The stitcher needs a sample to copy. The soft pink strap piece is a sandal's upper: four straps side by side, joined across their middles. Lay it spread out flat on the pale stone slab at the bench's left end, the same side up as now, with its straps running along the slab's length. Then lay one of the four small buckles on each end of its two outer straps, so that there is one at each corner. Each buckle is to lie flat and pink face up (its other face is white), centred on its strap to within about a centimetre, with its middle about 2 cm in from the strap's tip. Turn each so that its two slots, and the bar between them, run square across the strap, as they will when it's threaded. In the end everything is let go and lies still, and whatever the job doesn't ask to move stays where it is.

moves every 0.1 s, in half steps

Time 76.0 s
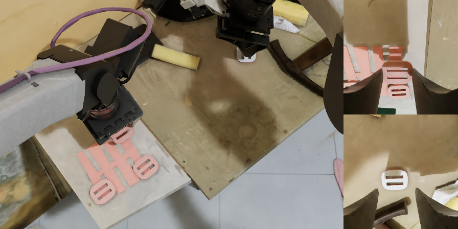C565 R521666364467594502506500600054 L461667321482595526581499559041

R499506492 L494508499499500508500
R499506494 L496506498
R499506494
R498504496
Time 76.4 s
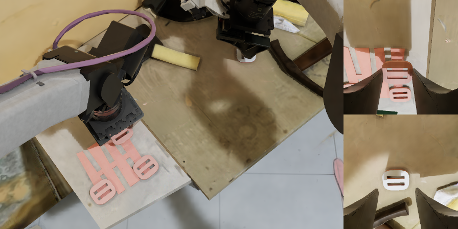C565 R521667363467595501506500600054 L460668321479594526581502559041

R498502496
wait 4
R498510502 L500508500
R498518500 L498516500
R500524498 L496520500
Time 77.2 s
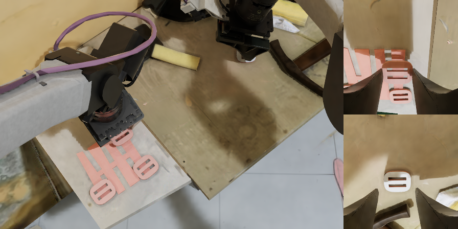C565 R521668363468595501506501600054 L460669321479594526581502559041

R498524498 L496520502
R498522500 L496516504
R498522500500498500500 L496516502
R498524498 L496516502
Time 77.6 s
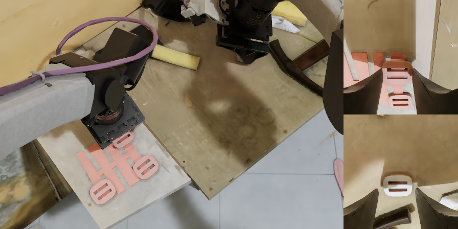C565 R521671363468595501505501600054 L460672321479594526581502559041

R498520500 L496514502
R498516498 L496508502
R498512500 L496504502
R500512500 L496502504
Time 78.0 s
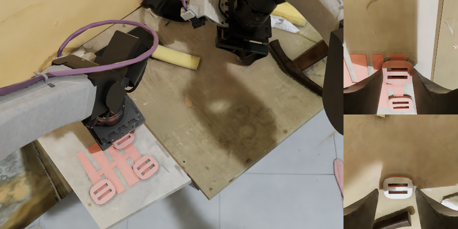C565 R520672362468595501505501600054 L460673321479594525581502559041

R500512500 L496500504
R500512500 L496500502
R500510500 L496500502
R500508500
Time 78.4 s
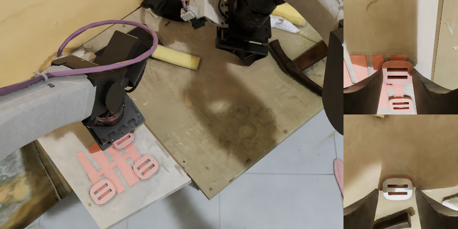C565 R520672363468595501505501600054 L460674321479594526581502559041

R500506500
hold
hold
hold
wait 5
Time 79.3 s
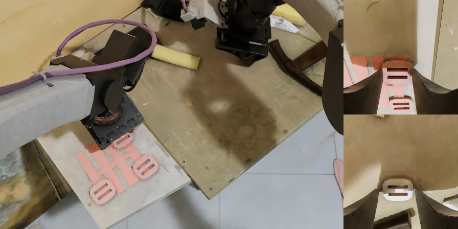C565 R520673362468595500505501600054 L459674321479594525581502558041

hold
R500502500500500500481 L500500500500502500514
R500502500500500500481 L500500500500502500509
R500502498498500500489 L500500500500502500505
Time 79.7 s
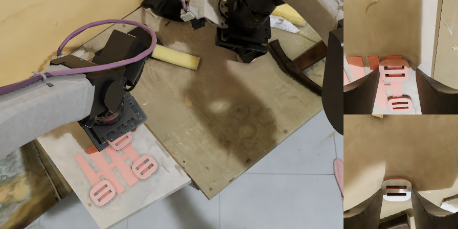C565 R520673363468595501504501600041 L459674321479594526581502558051

R500502498498500500495
R500502498498500500495
R500502500500500500495
R500502500500500500505
L503490508
L508480517
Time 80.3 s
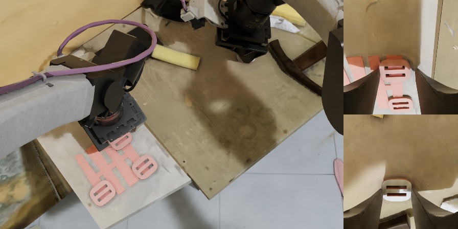C565 R520673363468595501504501600041 L459674321479595525582503558051

R497488506 L508462517
R494474517 L510446523
R492468517501514508500 L510450521513510493500
R492464517504528516500 L512456523525518486500
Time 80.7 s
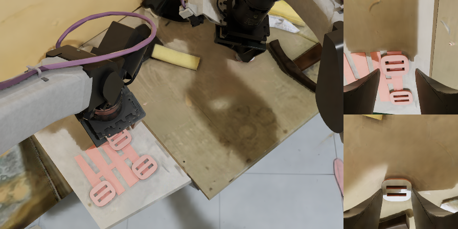C565 R519673364467594499506503600041 L460669322481594527583501556051

R493458507502540522500 L514458517528526483500
R493452493497546526500 L508468499523532488500
R497446486493550529500 L510474495521534488500
R494438480489550531500 L512472495521534488500
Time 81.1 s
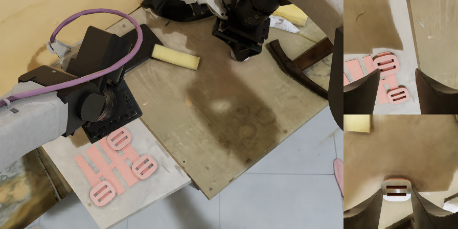C565 R518672364457590506524506597041 L462664324494590543589485543051

R492432477489550531500 L516468494523536488500
R490424477489550533500 L518466494523536488500
R488416477489548535500 L520466494523536488500
R486410479489548535500 L522464494523536488500
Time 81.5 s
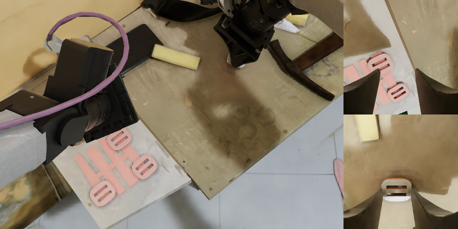C565 R516669359447584510543518588041 L464659324508583556593474525051

R486406477488546537500 L525464493523536486500
R486408475486544538500 L527462493523538486500
R483408472484542540500 L529462493523538486500
R483408470484542540500 L531460491523538486500
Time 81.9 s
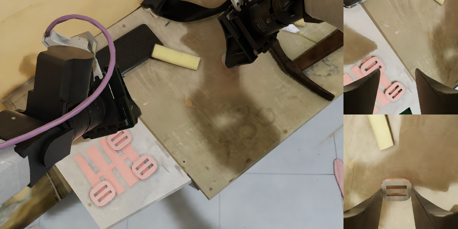C565 R513663355436575515556533576041 L467653324524573564594465505051

R482408464480540540500 L531460491523538486500
R480408462478538540500 L533458491525538486500
R480408460476534541500 L535458489525538486500
R480408458474532541500 L535460487525538486500
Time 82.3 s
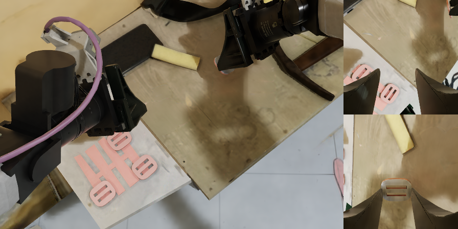C565 R509657349426565518560551561041 L471647324540562568590459485051

R480410458472530541500 L535460489525538486500
R480410456472530541500 L535460489523540486500
R479410454470526541500 L537460486523540486500
R479412452466524540500 L539460484525540486500
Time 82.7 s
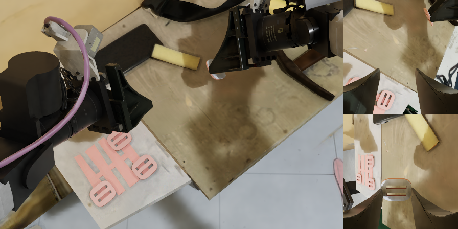C565 R505650343417552520555570545041 L475642324555549568582456465051

R477414452464520540500 L539460484525540484500
R475416450464518540500 L536462482525540484500
R475418448462514540500 L534466483525540486500
R475420448460512538500 L534470481523542486500
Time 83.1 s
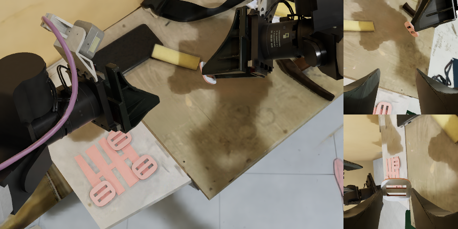C565 R502644337410539520544586527041 L479635324570533564571457445051

R473422446457508536500 L534474481523542486500
R473426446455506537500 L532480481521542486500
R482436462466504525500 L526490479511532491500
R484440463464502524500 L524494478509530491500
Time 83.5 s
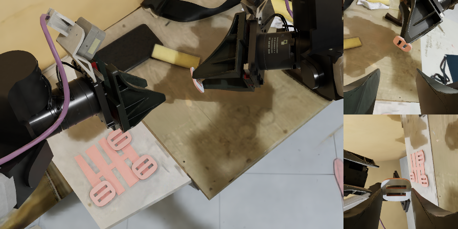C565 R498639332405528516530595508041 L483631323581521555558460429051

R485440467470500523500 L522490482513530491500
R485446469474500521500 L519492484511526493500
R487452471472498519500 L517496484509526493500
R488456475474498517500 L515496486511526493500
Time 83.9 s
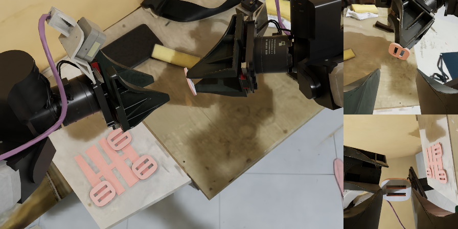C565 R495635329403520512520598496041 L485629323587512547548465420051

R490462477474496517500 L515498486509524493500
R492472479475498512500 L513502485505522493500
R490480481469496511500 L513500485507524493500
R488482481465494513500 L513500487509526491500
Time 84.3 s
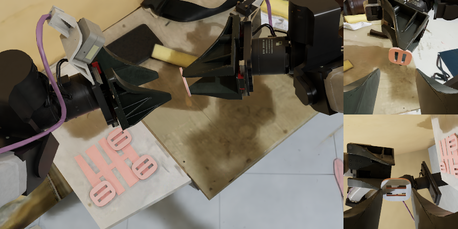C565 R493632327401514507513598486041 L486628323592505540539471413051

R488482483467494513500 L513502485507526491500
R494486484471496507500 L510508483497520494500
R499486490480498504500 L506508483492514497500
R501484494492500503500 L505504487494508499500
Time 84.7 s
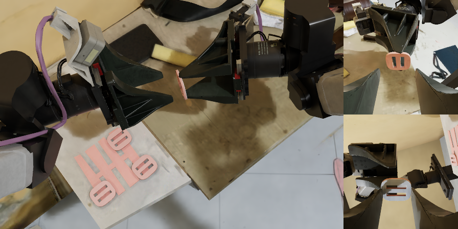C565 R492632325401510503509596474041 L487628322594501533532473409051

R499484494 L503502490496506498500
R500484496 L503502492496504498500
R500484496 L503502494496504498500
R502486498 L502502496
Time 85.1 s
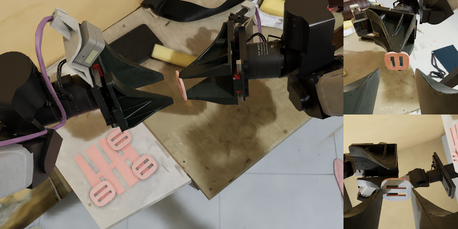C565 R492632325401510502509596472041 L488628321595501531530472409051

R500486498 L502502496
R500484500
R500484500
R500486502
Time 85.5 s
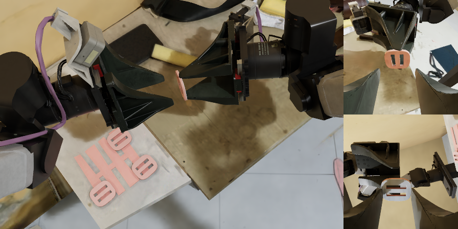C565 R492631324400509502509596473041 L488628321595501531529471409051

R500494502
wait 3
L510500503
L519502506498500500500
L521500508
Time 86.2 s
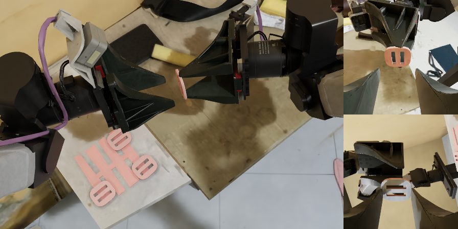C565 R492630324400509503508596473041 L488629321595501530529470409051

L519494508
L517490512
L519488514502496498500
L524486516
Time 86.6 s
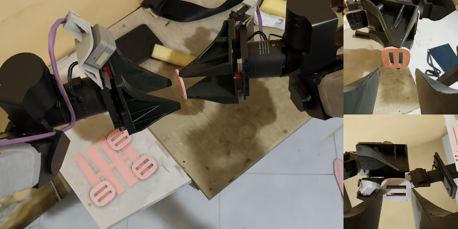C565 R492630324400509503508596473041 L491631320596502529529468410051

L524484518
L518482518
L514478519506496497500
L510476517506496497500
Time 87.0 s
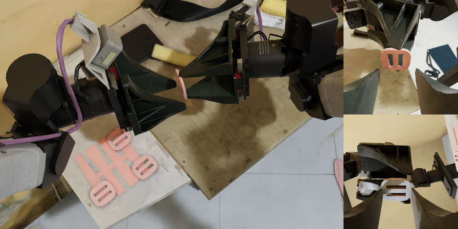C565 R492630324400509503508596473041 L492632320595503530529467410051

L510476515506498497500
L510476515506498497500
L510476515508498497500
L507482511506498499500
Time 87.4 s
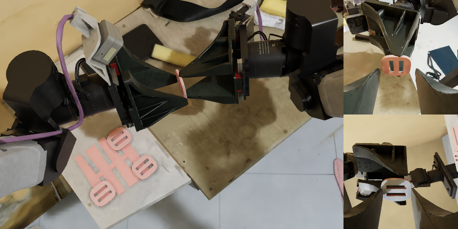C565 R492630324400509503508596473041 L493630322595501531529468410051

L503490508
L502496504
hold
hold
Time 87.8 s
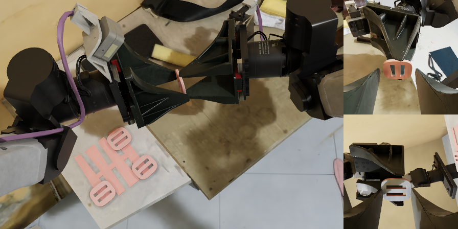C565 R492630324400509503508596473041 L493629323595501531530468410051

hold
hold
L500498500502500500480
L500498500502500500480
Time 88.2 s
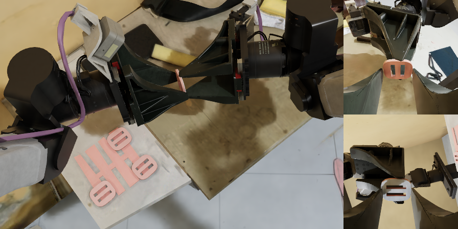C565 R492630324400509503508596473041 L493629323595501531530469410039

L500498500502500500489
L500498500502500500494
L500498500502500500494
L500498500500500500494
R500500500500500500516 L500498500500500500504
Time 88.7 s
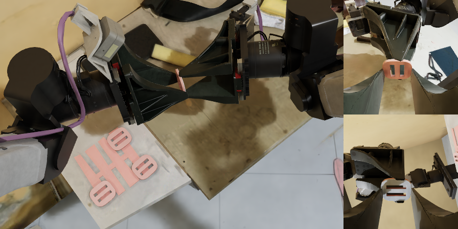C565 R492630324400509503508596474043 L493629323595501531530469410037

R500500500500500500516
R500500500500500500511
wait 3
R513500505
R525500508500500498500
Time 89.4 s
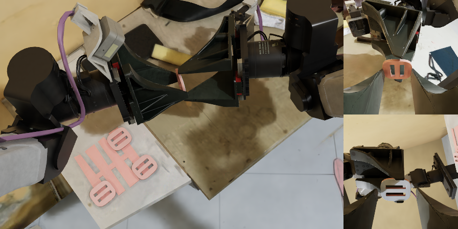C565 R492630324401510503509596473056 L493629323595501531530469410037

R527500507503498492500 L485500493498498502500
R527500507509496485500 L471500491496496502500
R521490510523492484500 L459504488493486513500
R519480514535488487500 L446520487484476522500
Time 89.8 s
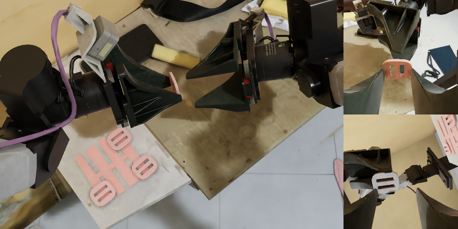C565 R496633323402522500520591465056 L490629320594508534535463414037

R524482516541488484500 L441524488489472529500
R526488518540488482500 L436526498493470533500
R530494519544488478500 L432530505496472539500
R532498521546486475500 L431528509498476540500
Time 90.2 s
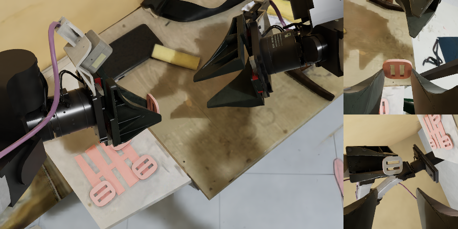C565 R500633322406534495535590472056 L481635315585531543553459425037

R538506520547486471500 L429528509500480544500
R542514520545484467500 L429534509501484546500
R546522518543484464500 L428536507499490546500
R548526519540484462500 L426538507497492549500
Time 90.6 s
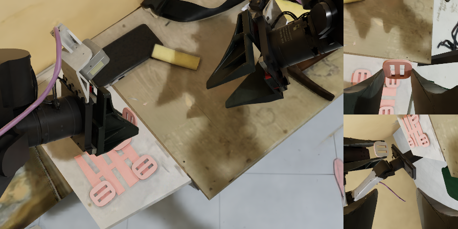C565 R506634321415552493552585489056 L471641312572554544566467433037

R550530517536486460500 L428540507495496549500
R552530515532486461500 L430546505493498549500
R555528511530488459500 L432550503489502549500
R557524510530488459500 L434548500487504550500
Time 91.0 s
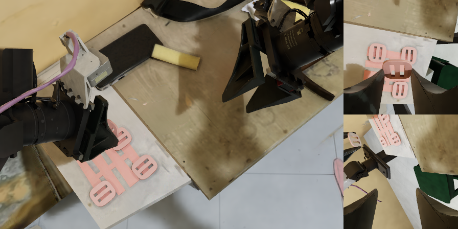C565 R513639319428569494569572504056 L461648310556574539573479434037

R559520508528488459500 L436546502487506548500
R559520506526488459500 L440544502485508548500
R559522504526488459500 L446542499482512546500
R558524500524488457500 L450540499480514546500
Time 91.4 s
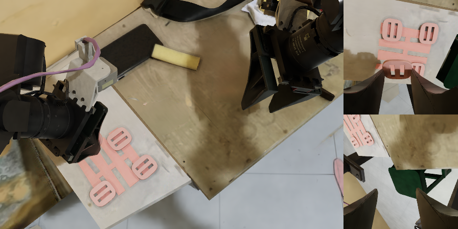C565 R521642319444583501581555517056 L452654309537589528573490433037

R562528492520490456500 L457538496480516546500
R563534486516490454500 L461536496478518544500
R563536484514488454500 L466532497478518542500
R563534484516488454500 L468528499476520543500
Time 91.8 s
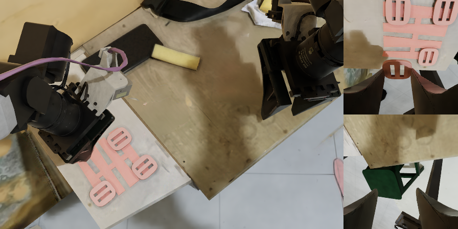C565 R530646317462592507590535527056 L447658307518597513567497426037

R561532486516488454500 L474524499476522541500
R559530490518490456500 L480522500476522539500
R544522498513494467500 L484516502483514528500
R536516498507496473500 L488526501492508517500
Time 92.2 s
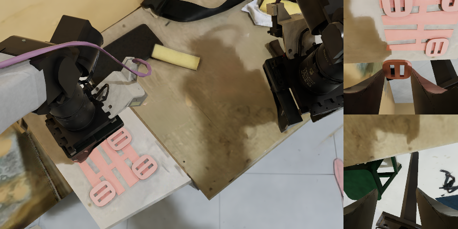C565 R537650315479597513593515534056 L445660307502600501559500419037

R528512501506498479500 L490532501497502508500
R524512500504498483500 L493538495494500505500
R520508498505498485500 L492544485490500505500
R516508498503498488500 L492546477488500505500
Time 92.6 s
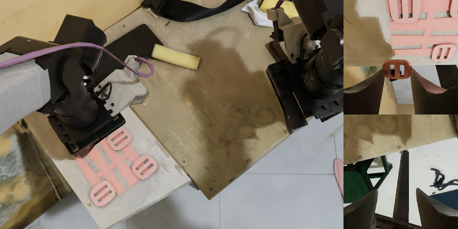C565 R540651315487598515593507536056 L445662310501600504558503419037

R514508499503498488500 L491546475488500503500
R512508499503498490500 L492544477488500503500
R512508497501498490500 L491544475488500503500
R512506497501500492500 L491540475486498503500
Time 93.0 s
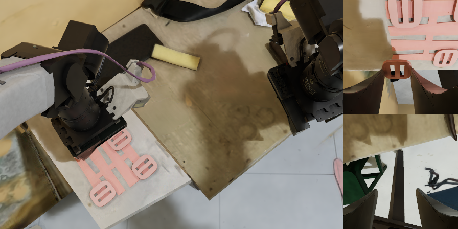C565 R542651315491598517593502538056 L445665310501600504558503419037

R508506499499500494500 L491534475486498503500
R504504500 L491530475488498503500
R502504500 L494526477490498503500
L492526477490498503500
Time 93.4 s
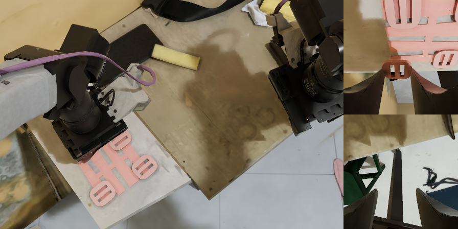C565 R542652315492598517592500538056 L445667309500600502558502419037

L494520480490498503500
L497512488
L499506494
L500502498
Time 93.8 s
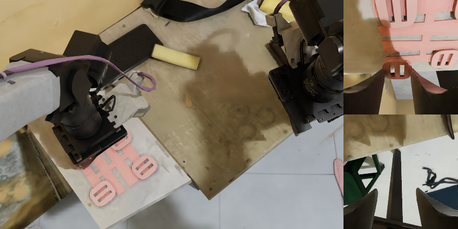C565 R543652315493598518592500538056 L444669307499600499558500419037

hold
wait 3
L493504495500494498500
L487508489502488498500
L487506487500490500500
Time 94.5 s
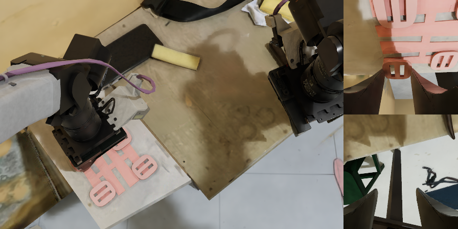C565 R543652314493598517592500538056 L444671305499600498560499420037

L489506493502492500500
L494506503504494500500
L494510501
L494512501
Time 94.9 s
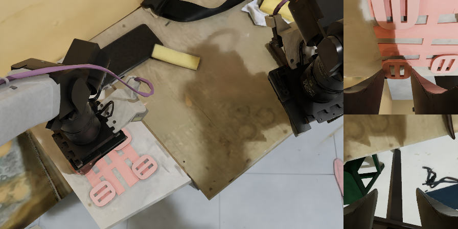C565 R543652314493598517592500538056 L443672305499600499561500421037

L494514499
L494512499
L494508497
L494504499
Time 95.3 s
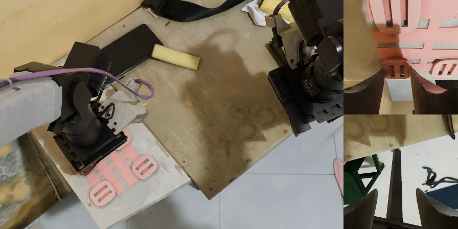C565 R543652314493598517592500538056 L443674305499600499562500421037

L494502499
L494500499
L496500498
hold
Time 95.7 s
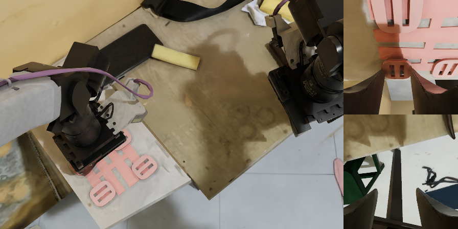C565 R543652314493598517592500538056 L443674305499600499562500422037

hold
hold
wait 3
L500500500500500500514
L500500500500500500509
